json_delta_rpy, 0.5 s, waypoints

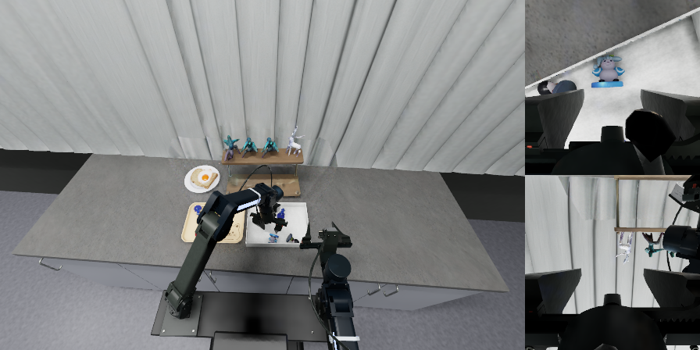R 244 -236 276, 100 3 -6, -3 100 -1, 84. L 312 -57 84, -18 -15 -97, 39 90 -21, 61. Camera -107 -34 987, 63 2 -77, 2 -100 0

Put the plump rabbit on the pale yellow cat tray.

{"right": {"position": {"x": 0.0, "y": -0.1, "z": 0.2}}, "left": {"position": {"x": -3.7, "y": -8.9, "z": -17.8}, "rotation": {"roll": -1.4, "pitch": 0.3, "yaw": -7.6}, "grip": 0.75}}
